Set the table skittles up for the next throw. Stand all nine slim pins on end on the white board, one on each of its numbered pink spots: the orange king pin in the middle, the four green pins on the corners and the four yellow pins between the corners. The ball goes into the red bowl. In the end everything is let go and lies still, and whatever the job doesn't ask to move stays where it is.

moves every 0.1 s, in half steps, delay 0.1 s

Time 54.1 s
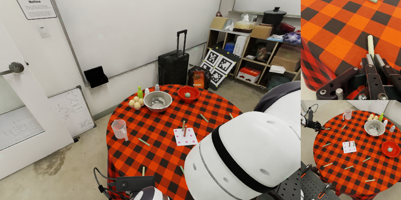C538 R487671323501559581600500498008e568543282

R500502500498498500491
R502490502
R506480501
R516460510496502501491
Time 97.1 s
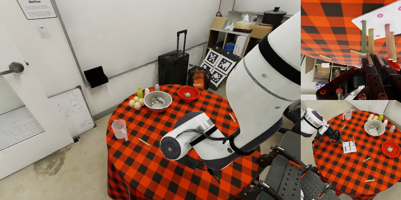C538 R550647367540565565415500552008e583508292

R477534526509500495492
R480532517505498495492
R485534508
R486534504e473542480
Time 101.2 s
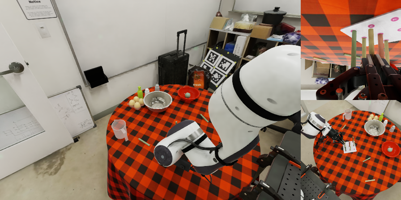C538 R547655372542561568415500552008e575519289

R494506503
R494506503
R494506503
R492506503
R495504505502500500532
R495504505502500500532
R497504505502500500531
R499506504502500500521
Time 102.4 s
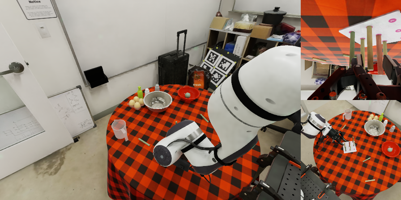C538 R546656372541561568415500552039e576519290

R513412490490498501500e547418489
R531396491480496503500
R561410501469492507500
R580430508459490512500
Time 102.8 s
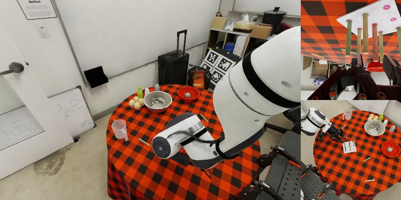C538 R545647373540564566414501551039e579513291

R595460516452488515500
R601480524450488516500
R599494524450486516500
R592502521452486515500
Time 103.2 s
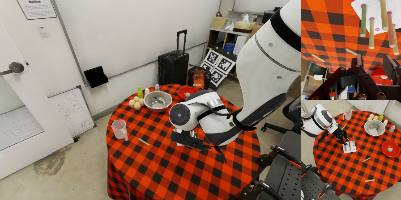C538 R556642379533579552411507545039e590501299

R585508516452486515510
R579510513452486515510
R575512513452486517508
R573510515452484517500
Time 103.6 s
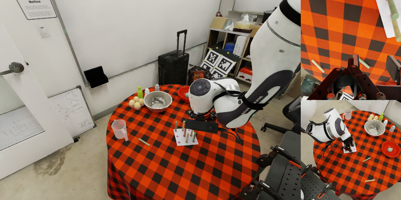C538 R569645386525591533408512537049e601496312

R571510518452484517500
R570510520454484517500
R568510524456484517500
R567510527456486515500
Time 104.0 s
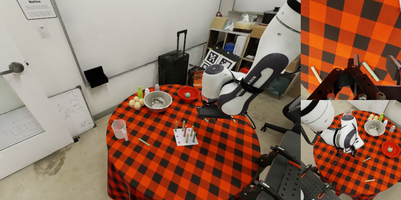C538 R581648392516598510405512527049e613496325

R567512529455486511500
R565520529453486511500
R561526531453484511500
R560532534451484511500
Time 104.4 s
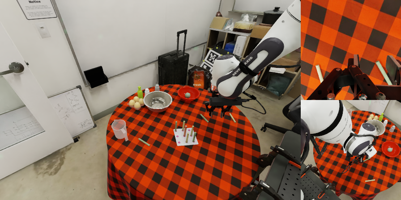C538 R593649398509599489402511518049e625498335

R560536536451486511500
R558536536451486513500
R556536538451486513500
R556536540451488513500
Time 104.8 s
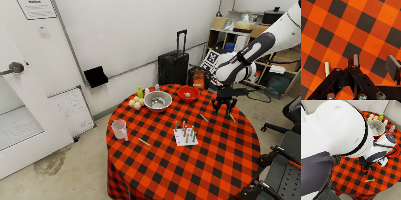C538 R605652404504594466401507508049e633506345

R557538542453488511500
R557538544455488511500
R557542546463492508500
R558546550472494504500
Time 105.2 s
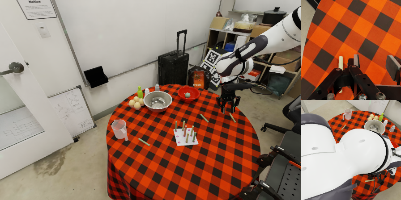C538 R616655410502585447400502500049e639520355

R556548548482498501500
R555548542490498498500
R545540534493498495500
R538536525495498493500
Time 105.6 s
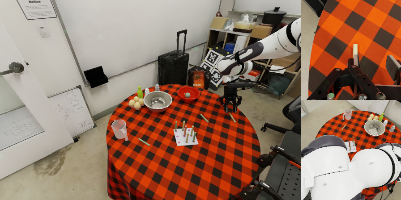C538 R624661417498580440400497499049e643535361

R531532518495496493500
R526530512497496492500
R521528507497496490500
R518526501497496490500
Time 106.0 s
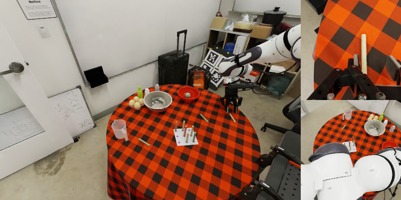C538 R628665420497580440400496499049e644542362

R516524498497496490500
R516522496497496490500
R513520494497498490500
R513520494496498488500
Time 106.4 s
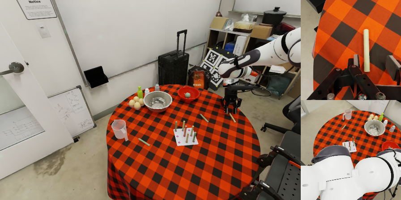C538 R628668421497580440400496499049e644545363

R513518492496496488500
R513516492496496488500
R513512492496496488500
R513508492496496488500
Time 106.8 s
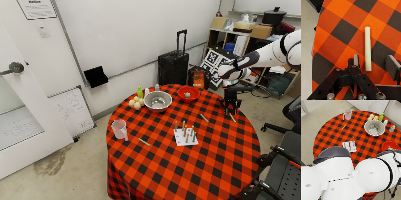C538 R628670421497580440400496499049e644547363

R513504492497496490500
R511502492497496490500
R511502490496496488500
R509502493497498490500
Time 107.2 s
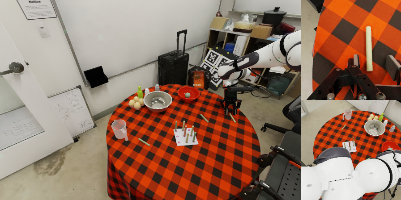C538 R629671421498579439400496499049e644548363

R505504495499498492500
R502502498499500494500
hold
hold
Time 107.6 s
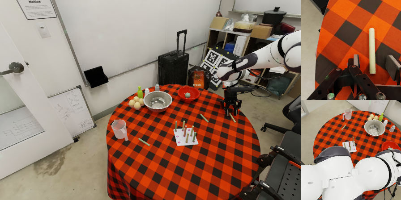C538 R630671420501579438400499497049e643549363

hold
hold
hold
hold
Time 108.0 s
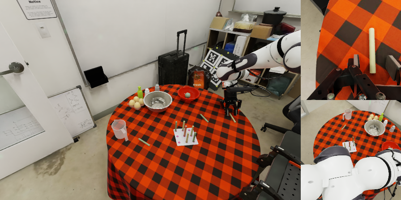C538 R630671420502579438400501498049e643549363

hold
R498502498500500500460
R498502500500500500460
R498502500500500500460
R498502500500500500464
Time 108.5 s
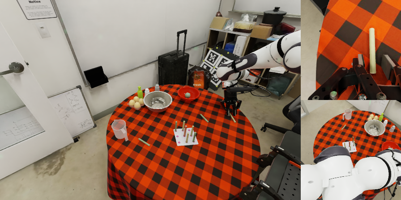C538 R630671420502579438400501498031e643549363

R498504500500500500474
R498504500500500500484
R498504500500500500491
R498504500500500500491
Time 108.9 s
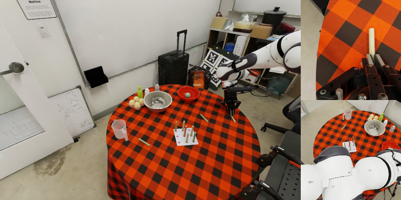C538 R630671420502579438400501498008e643549363

R496492499500500502491
R493480497
R476462491
R463446483
R444430474
R432422462500500500491
R427422454506504497491
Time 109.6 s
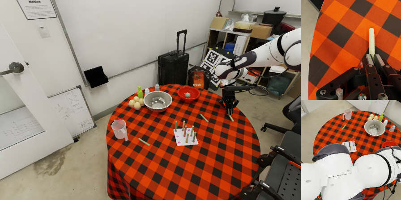C538 R624667420501579438400500498008e641546363

R424426449511506494491
R423432447521512491491
R425436444527516490491
R428436440532518487491
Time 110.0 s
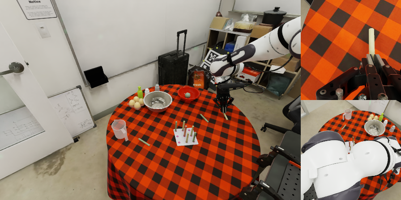C538 R612660417503582443400504500008e636534360

R432436437536520487491
R436436435538520484491
R440436434538520484491
R444438436540520482491
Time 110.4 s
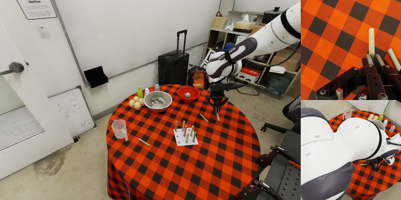C538 R598654412505590458401511511008e631519353

R449440441540520482491
R451440443542518482491
R452440446542518482491
R452440446542518482491
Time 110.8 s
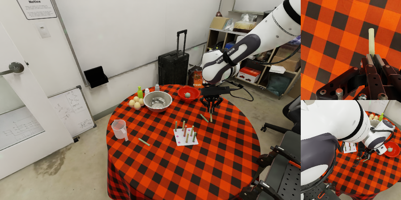C538 R586648406511596475404517523008e623508343

R450442449540518484491
R448442451540518484491
R449444453540518486491
R447444455540518486491
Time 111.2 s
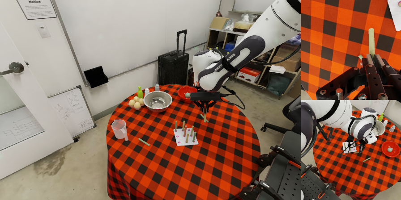C538 R575642401520598493409521535008e615501333

R445446456540518486491
R445446456541518488491
R445446458538520486491
R449448455536520485491
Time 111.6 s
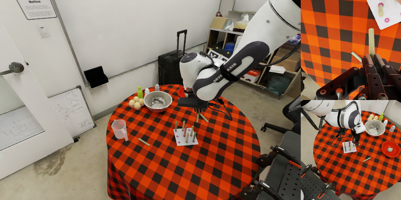C538 R563636396528595512414520548008e607498323

R447446459536520485491
R442450464536518485491
R438456467538518482491
R435474469538518482491
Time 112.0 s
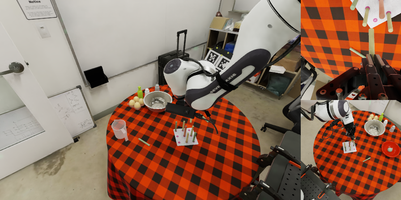C538 R552630389537589526421516559008e600498315

R431494472538520482491
R436526477536520481491
R443550484536518481491
R454574493536518481491
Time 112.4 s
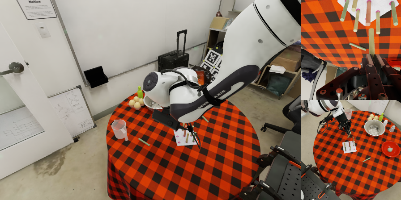C538 R542628383548579538428510569008e591504309

R466586501538518480491
R477590505532516483491
R483584511526512486491
R488564512519508489491
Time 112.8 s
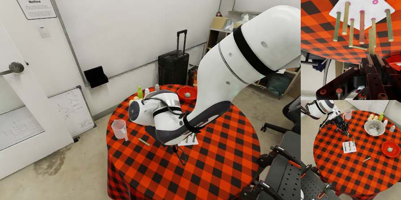C538 R537640380558567546436502577008e579519306

R492550513511504492491
R496536511505502495492
R497528508
R501520506
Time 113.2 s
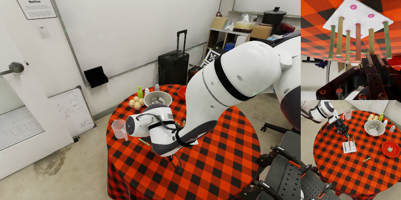C538 R535650381561562549438499578008e574531305

R503516504
R504516501
R506516499
R506514499
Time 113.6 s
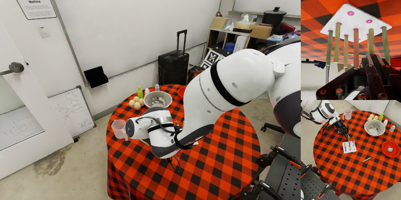C538 R535653382561561550437499578008e573534306

R506514499
R506512499
R506512499
R506508499
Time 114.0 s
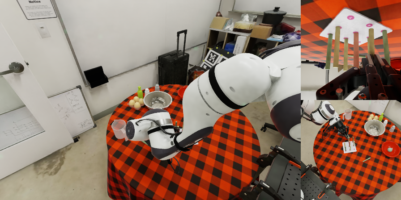C538 R535655382561561550437498578008e573536306

R506504499
R506502499
R506500499
R506500499
R506500497
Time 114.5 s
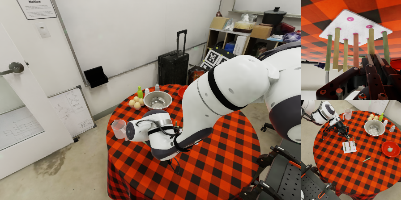C538 R535655382561561550437498578008e573537306

R504502497
R504502497
R504500497
hold
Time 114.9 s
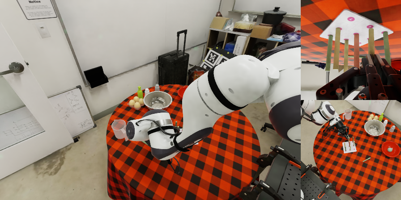C538 R535656382562561550438499578008e573537306

hold
hold
hold
hold
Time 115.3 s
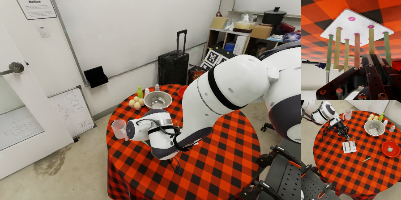C538 R535656382562561549438500578008e573537306

hold
R500500498
R500502498
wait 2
R500502498500500500529
R500502498500500500529
R500502498500500500528
R500502498500500500518
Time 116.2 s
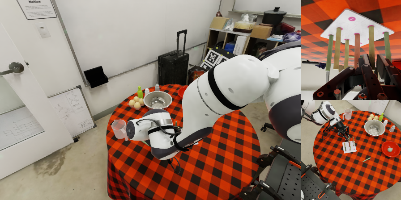C538 R535656382562561549438500578023e573537306

R491494493500500500508
R484488488
R465484479501504506500
R448478473501508510500
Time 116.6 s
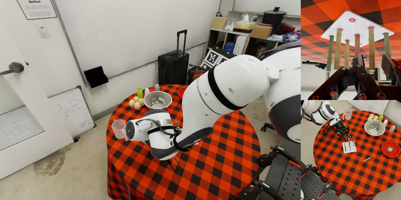C538 R534656381561562549438500578036e573537306

R444480476501516522500
R448484479503522532500
R455492484504528540500
R458500490503530546500
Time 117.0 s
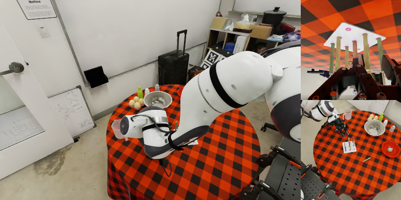C538 R527654377558569544444494582036e573536306

R463506493501532548500
R469508493501532548500
R470508490501532548500e516452502
R472508486501532548500e515452492
